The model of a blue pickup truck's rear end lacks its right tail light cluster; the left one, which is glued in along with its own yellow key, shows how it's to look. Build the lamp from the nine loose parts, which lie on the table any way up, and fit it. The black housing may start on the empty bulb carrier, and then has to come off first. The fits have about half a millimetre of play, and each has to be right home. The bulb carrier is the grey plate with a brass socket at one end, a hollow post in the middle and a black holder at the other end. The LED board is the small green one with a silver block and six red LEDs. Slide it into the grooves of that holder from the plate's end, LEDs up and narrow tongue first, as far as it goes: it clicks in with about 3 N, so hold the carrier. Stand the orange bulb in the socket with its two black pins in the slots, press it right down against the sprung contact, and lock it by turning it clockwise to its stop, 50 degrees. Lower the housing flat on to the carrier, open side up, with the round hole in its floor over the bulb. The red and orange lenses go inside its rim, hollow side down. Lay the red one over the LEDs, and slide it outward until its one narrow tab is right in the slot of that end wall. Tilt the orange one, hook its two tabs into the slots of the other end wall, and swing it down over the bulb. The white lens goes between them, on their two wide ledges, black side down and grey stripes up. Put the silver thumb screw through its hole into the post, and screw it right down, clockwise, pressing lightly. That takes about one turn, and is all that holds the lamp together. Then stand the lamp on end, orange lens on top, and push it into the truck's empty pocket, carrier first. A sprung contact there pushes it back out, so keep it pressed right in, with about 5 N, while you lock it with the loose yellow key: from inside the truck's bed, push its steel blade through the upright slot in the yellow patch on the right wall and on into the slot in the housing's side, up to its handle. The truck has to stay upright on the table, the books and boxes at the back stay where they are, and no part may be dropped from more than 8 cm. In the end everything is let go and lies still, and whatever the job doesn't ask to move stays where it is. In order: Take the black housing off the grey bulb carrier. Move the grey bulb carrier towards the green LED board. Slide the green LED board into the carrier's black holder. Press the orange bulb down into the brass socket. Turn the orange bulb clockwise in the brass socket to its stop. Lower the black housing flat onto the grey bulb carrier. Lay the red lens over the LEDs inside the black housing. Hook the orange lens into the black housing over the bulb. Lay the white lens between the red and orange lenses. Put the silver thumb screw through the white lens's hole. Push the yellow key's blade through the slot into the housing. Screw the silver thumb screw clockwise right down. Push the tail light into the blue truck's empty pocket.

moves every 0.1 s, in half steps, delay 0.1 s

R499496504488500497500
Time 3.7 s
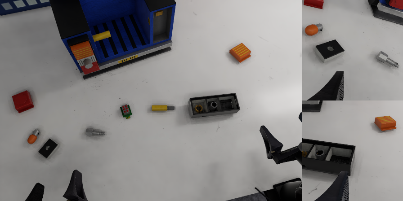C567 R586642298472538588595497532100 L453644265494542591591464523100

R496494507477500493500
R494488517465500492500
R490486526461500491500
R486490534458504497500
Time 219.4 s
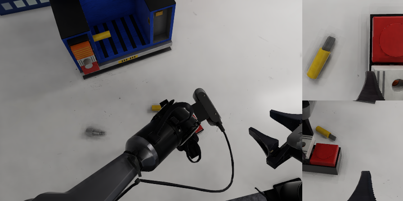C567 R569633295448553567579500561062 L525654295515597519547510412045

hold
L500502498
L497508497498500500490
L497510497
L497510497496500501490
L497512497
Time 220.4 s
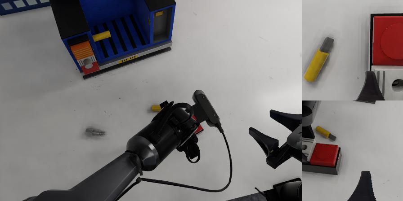C567 R569633295448553567579500561062 L525657295515597519547510412045

L498518500
L500518500
L500516500
L498514500
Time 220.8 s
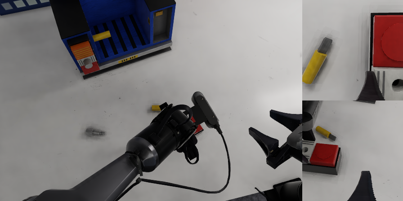C567 R569633295448553567579500561062 L526658295516597520547510412045

L500500500500500500490
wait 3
L503502497
L505502495
L506500493
L506500491498500500490
L506502491495502497490
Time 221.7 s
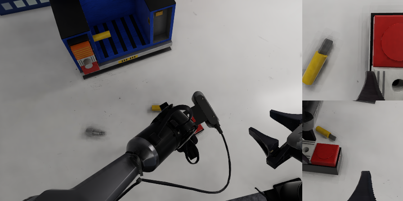C567 R569633295448553567579500561062 L526658295516597520547510413045

L506502493493502496490
L505502495487502493490
L503504497483500492490
L501506496485500493490
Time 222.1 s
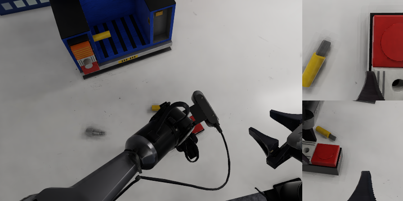C567 R569633295448553567579500561062 L526658295519597517547507412045

L501508494487500495490
L501506494491500496490
L501506494494500499490
L501506494
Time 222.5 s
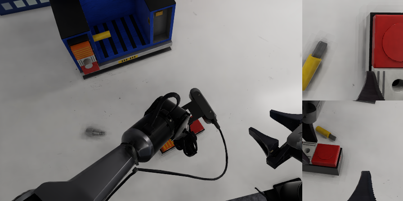C567 R569633295448553567579500561062 L526658295522597513547501412045

L501504496
L501504496
L501504496
L499504496
L499504496
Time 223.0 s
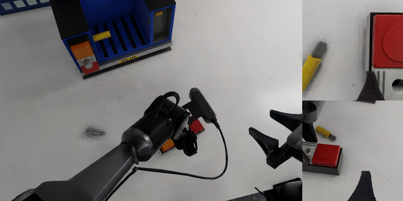C567 R569633295448553567579500561062 L526658295522597512548500412045

L499504496
L499504496
L499504496
L499504496
L500502498
L500502498
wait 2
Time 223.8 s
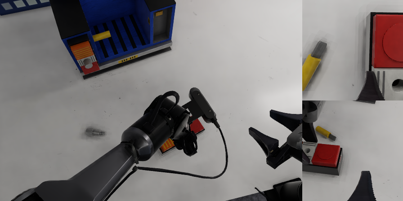C567 R569633295448553567579500561062 L526658295522597512548500412045

hold
L500502500
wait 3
L498502500500500500514
L498502500500500500513
L498500500500500500508
L499490504
